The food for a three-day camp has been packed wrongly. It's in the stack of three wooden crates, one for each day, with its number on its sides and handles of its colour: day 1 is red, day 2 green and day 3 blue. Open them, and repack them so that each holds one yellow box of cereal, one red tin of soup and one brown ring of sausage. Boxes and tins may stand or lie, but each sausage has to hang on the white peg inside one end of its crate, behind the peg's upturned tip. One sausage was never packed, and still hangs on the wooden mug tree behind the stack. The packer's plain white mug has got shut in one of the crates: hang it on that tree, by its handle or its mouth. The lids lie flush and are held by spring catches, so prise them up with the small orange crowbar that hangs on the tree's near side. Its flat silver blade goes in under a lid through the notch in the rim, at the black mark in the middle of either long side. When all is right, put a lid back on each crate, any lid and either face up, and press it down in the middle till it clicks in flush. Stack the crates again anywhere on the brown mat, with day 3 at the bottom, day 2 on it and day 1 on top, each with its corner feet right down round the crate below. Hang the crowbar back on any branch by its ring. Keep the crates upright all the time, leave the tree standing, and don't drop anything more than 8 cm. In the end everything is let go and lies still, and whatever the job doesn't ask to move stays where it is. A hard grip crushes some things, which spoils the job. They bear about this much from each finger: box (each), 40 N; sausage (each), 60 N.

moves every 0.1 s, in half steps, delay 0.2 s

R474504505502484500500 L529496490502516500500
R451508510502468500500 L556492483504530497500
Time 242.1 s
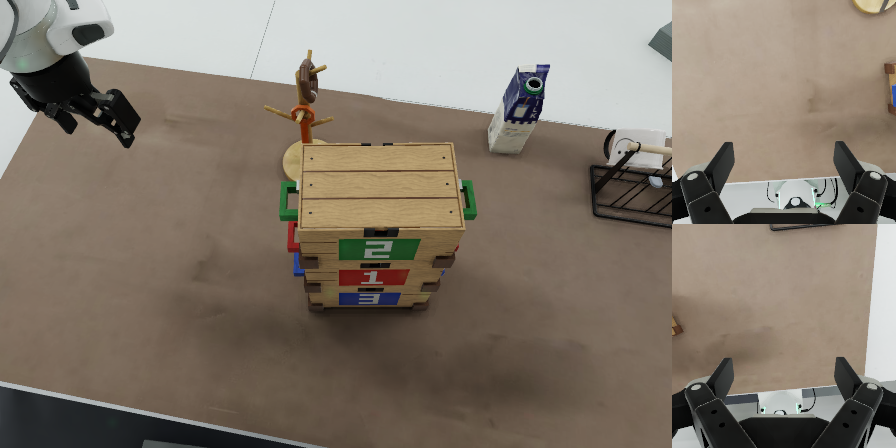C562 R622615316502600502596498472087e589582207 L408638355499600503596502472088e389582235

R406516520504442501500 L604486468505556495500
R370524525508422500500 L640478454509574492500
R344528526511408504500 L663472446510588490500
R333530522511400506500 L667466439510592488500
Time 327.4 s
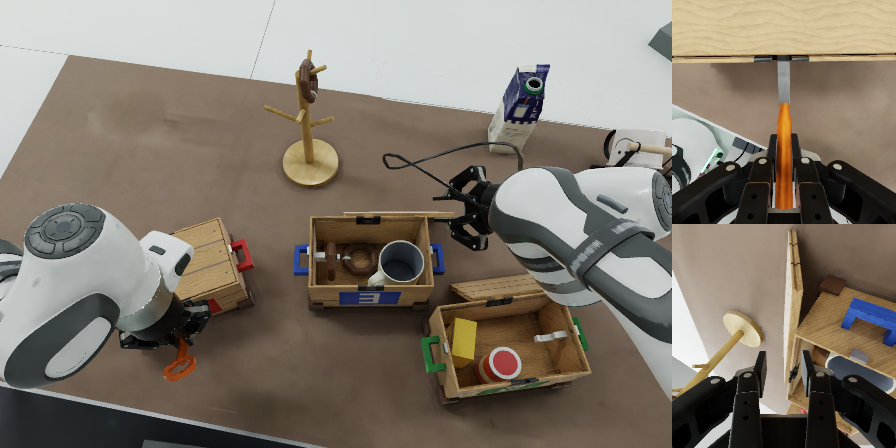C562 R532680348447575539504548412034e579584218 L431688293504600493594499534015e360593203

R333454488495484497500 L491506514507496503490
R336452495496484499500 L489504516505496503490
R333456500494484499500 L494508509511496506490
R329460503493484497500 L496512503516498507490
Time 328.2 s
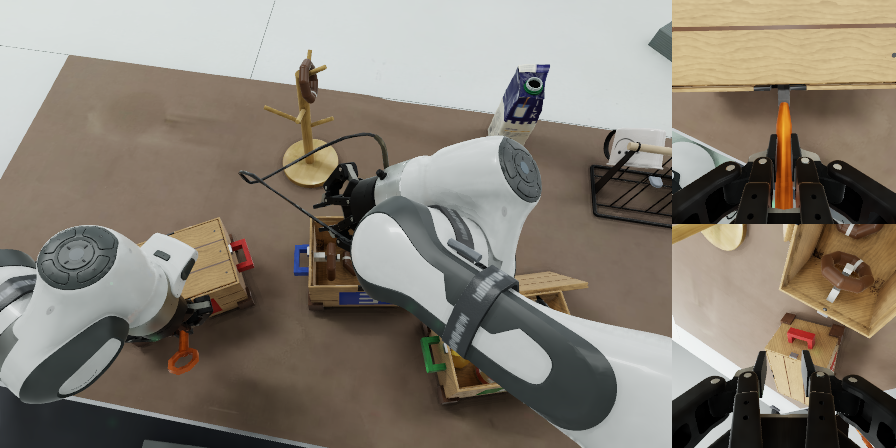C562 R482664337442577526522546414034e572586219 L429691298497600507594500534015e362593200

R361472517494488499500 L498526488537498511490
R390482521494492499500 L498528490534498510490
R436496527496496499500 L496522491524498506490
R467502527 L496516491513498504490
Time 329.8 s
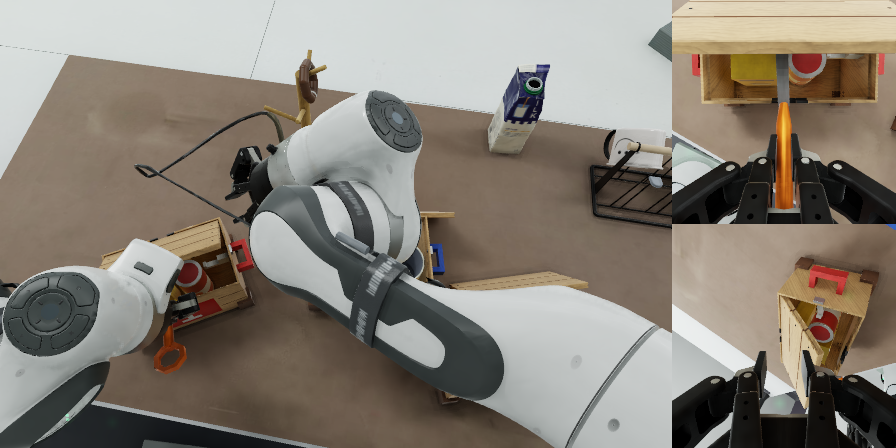C562 R452658338440578517531542415034e562593232 L425678301492596525594499535015e359602189

R503500495 L478466514494500501490
R503500495 L484472511494500503490
R503500495 L491480504493500503490
R503500495 L496486499493500503490
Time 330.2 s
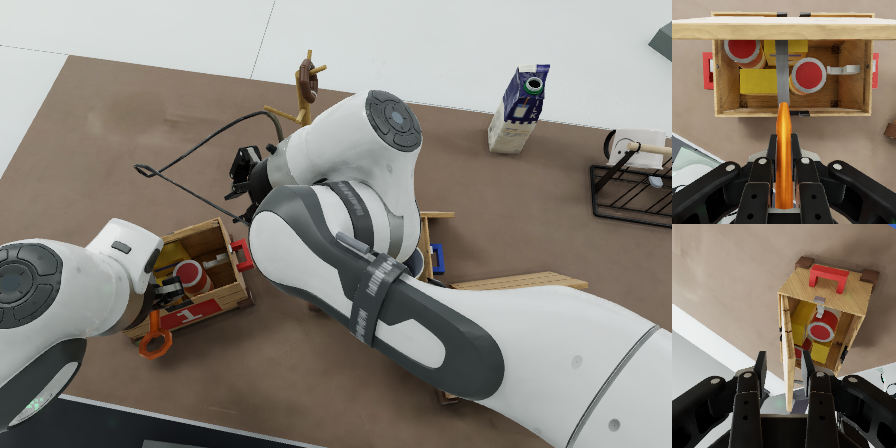C562 R452657338440578517531542415034e562593232 L422673304494597525594497535015e359602188

R503500495 L497490496493500503490
R503500495 L499492496493500503490
R503500495 L499492496493500503490
R503500495 L499492496493500503490
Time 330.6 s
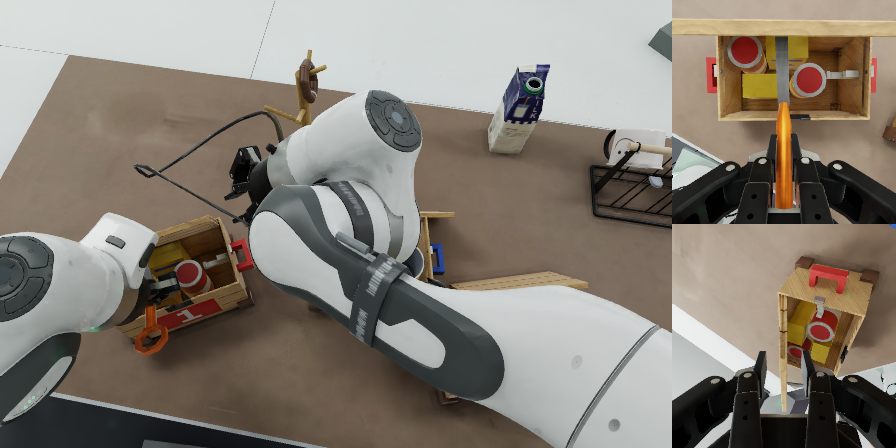C562 R452657337440578517531542415034e562593232 L421671305494596525594497535015e360602187

R503500495 L501494496493500503490
R503500495 L504498497
R504502497 L508502498
R504502497 L508504498
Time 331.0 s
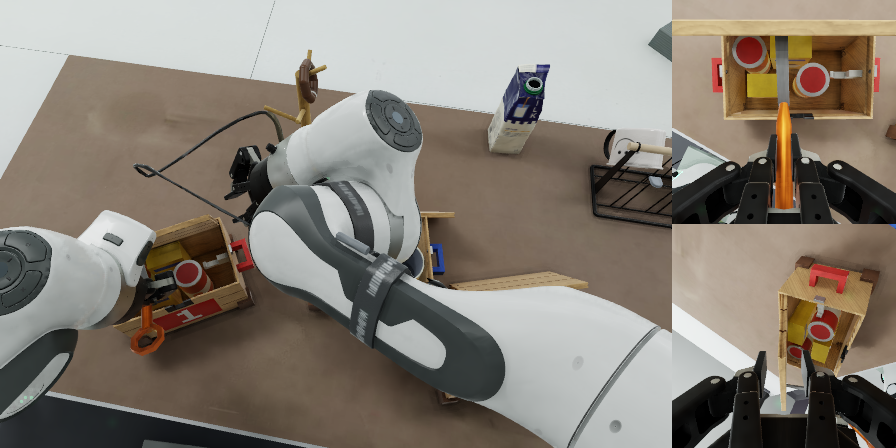C562 R452657337440578517531543415034e562593232 L420670305492597524594499535015e360601188

L507504497
L507502497
L505500495
L503500495
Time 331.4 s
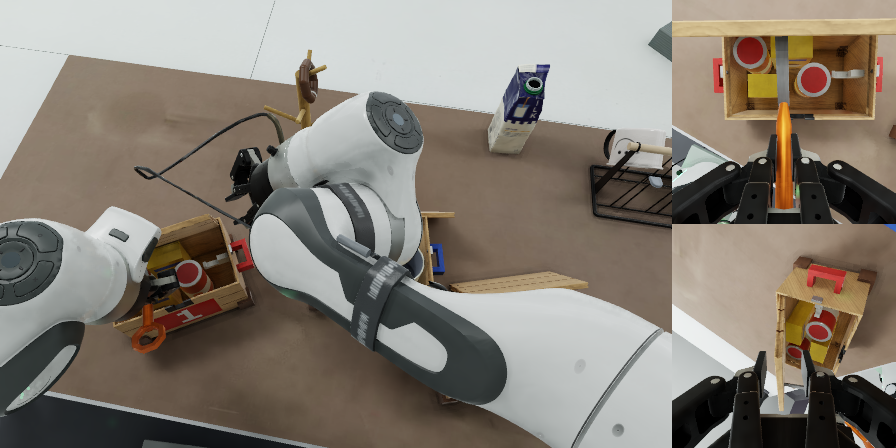C562 R452657337440578517531542415034e562593232 L420671305491597522594501535015e362600189

L501498496
hold
hold
hold
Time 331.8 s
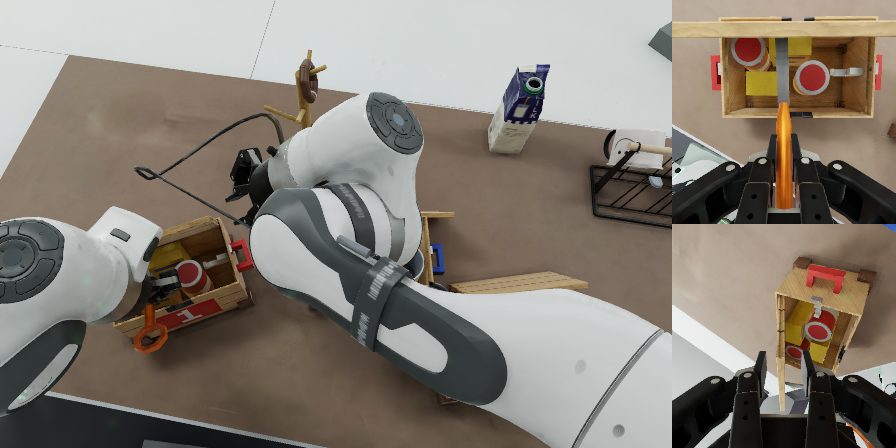C562 R452657337440578517531542415034e562593232 L421671305491597522594501535015e362600189

hold
hold
hold
hold
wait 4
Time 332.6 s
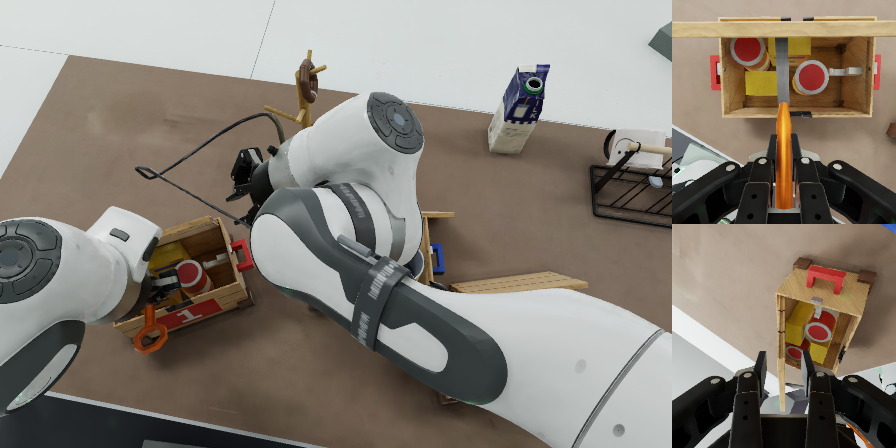C562 R452657337440578517531542415034e562593232 L421670305492597522594500535015e362600189

L500504498
L500504498
L500506500
R475506499500498500506 L500506500
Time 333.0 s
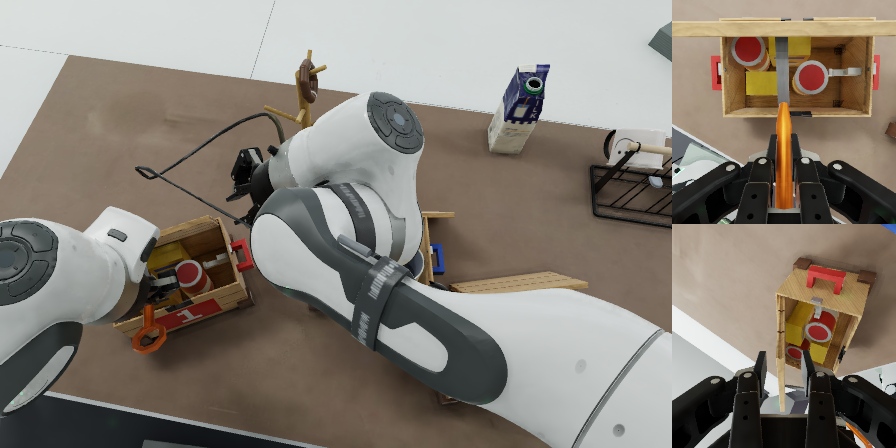C562 R452657337440578517531542415034e562593232 L421670305492597522594500535015e362600189

R452512495498498498506 L500506500
R425520492498498498505 L500504500
R405528494
R403542507
R412552519
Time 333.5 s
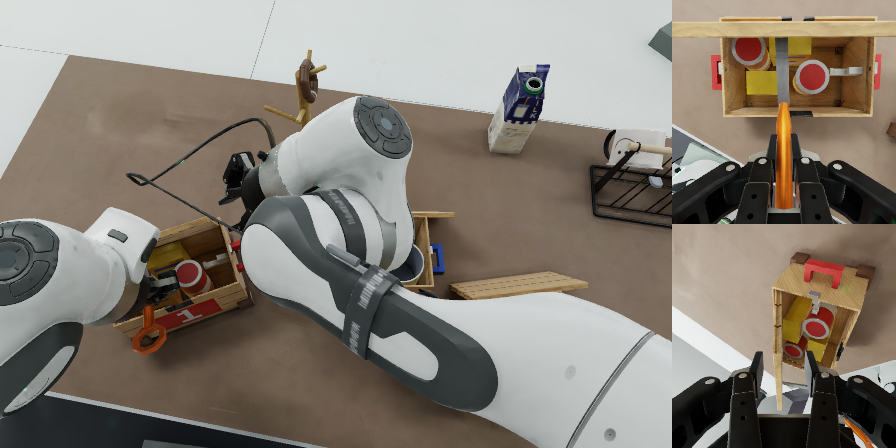C562 R449658334441579516532542415039e561594232 L421670304492597522594500535015e362600189

R430556528
R441554532
R457538529
R468520525
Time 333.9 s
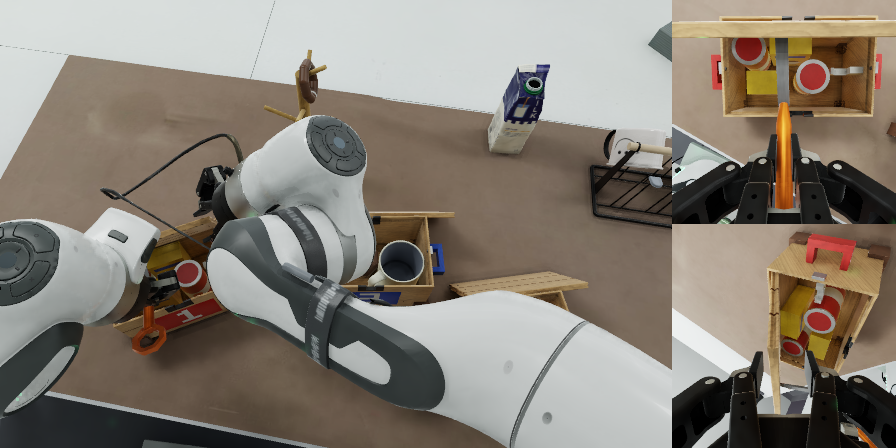C562 R438665333441579516533541415039e556598236 L421670304492597522594500535015e362600189

R477508519
R483502516
R484502513
R484504511
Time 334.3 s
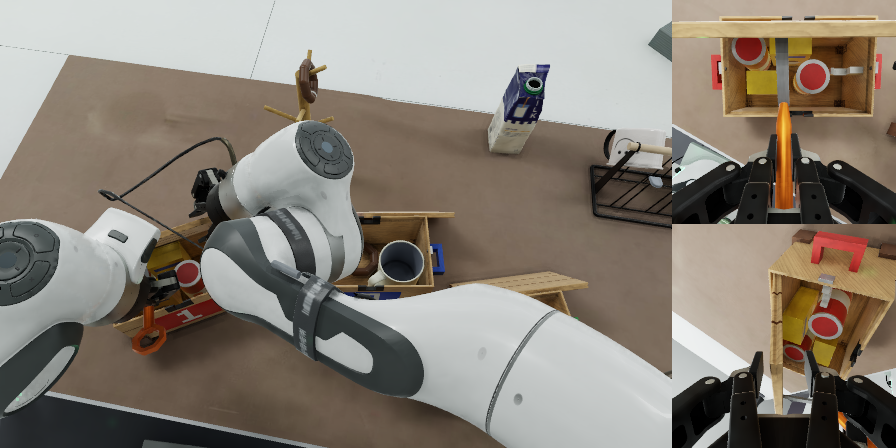C562 R436668335441579516533541415039e553601239 L421670304492597522594500535015e362600189

R486506511
R487506509
R493506505
hold
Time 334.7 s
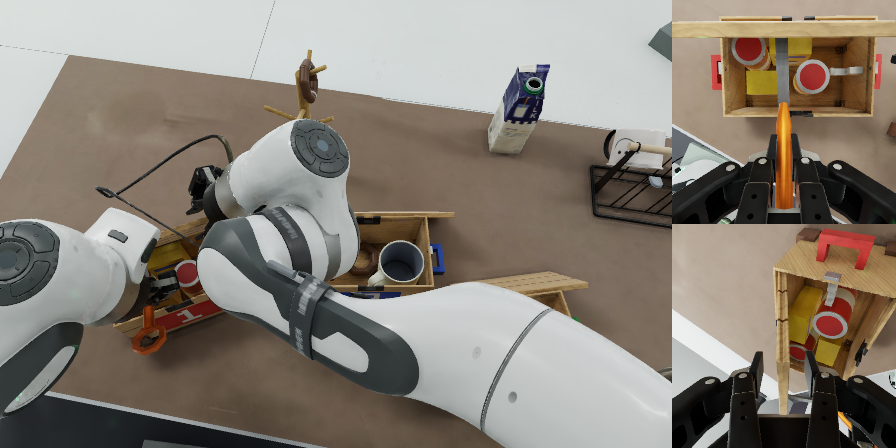C562 R434668336441579516532542415039e553602239 L421670304492597522594500535015e362600189

hold
R504496497
R505496495
R505498495
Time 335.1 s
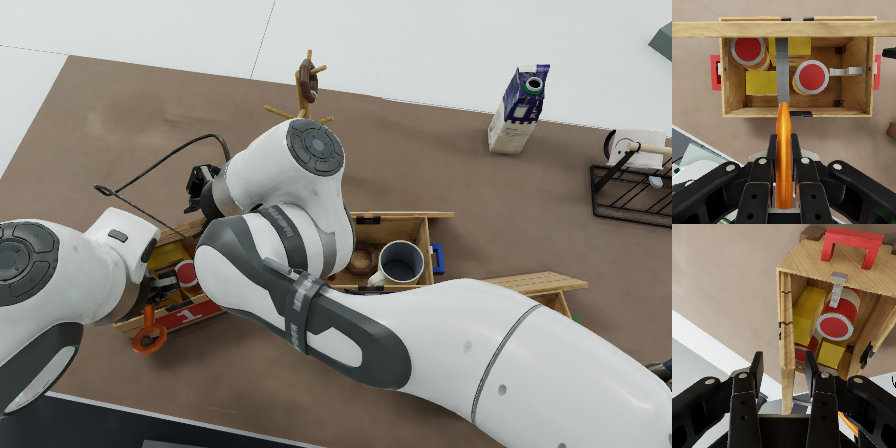C562 R433669337441579516532542415039e552603241 L421670305492597522594500535015e362600189

R505498495
R505498495
R505498495
R506498497
R506498497
R506498497500500498460
R504498497500500498460
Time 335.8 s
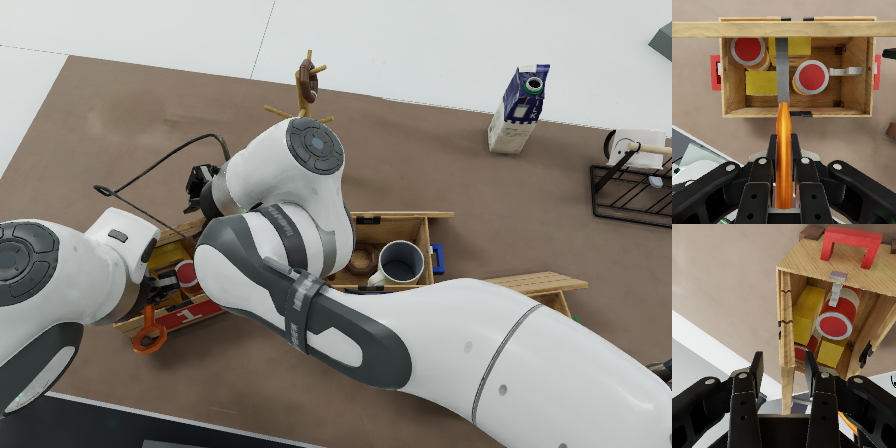C562 R433669337441579516532541415039e552603241 L421670305492597522594500535015e362600189

R504500497500500498463
R502500498500500500480
R500502498500500500489
R500502498500500500489
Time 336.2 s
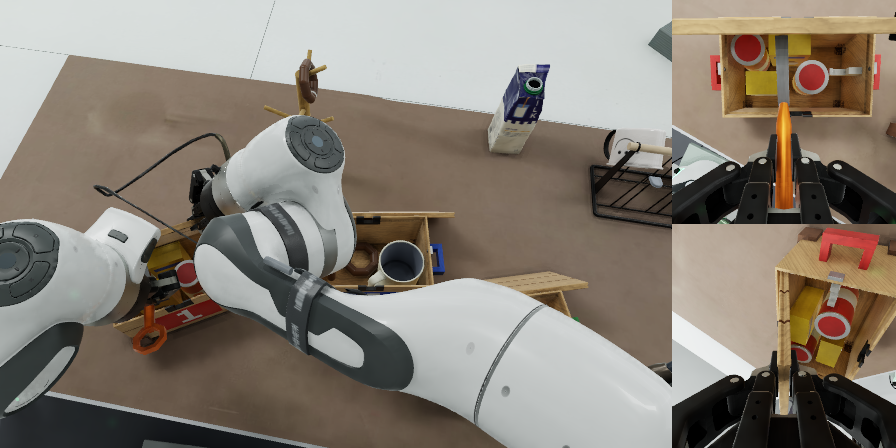C562 R434668337441579516532541415011e552603240 L421670305492597522594500535015e362600189

R500502498500500500489
R500502498
R500502498
R500502498
R500502498
R500502498
R500502498
R500502498
R500500498
R500502498
R500500500
R500500500 L507504482
R500500500 L513508465
R502482498 L508506437
R501464496 L500502414
R502440498 L487492411
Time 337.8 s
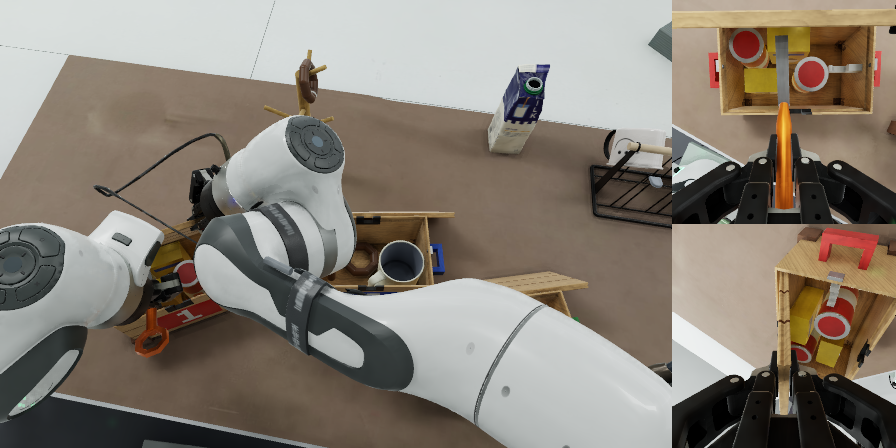C562 R434668337441579516532541415011e552603240 L422671303491597522594501534015e362601188

R502418502 L478486417
R523428542505500503490 L480488441505498495490
R541446586509500506490 L486492460505498495490
R549492617511500506490 L495498474
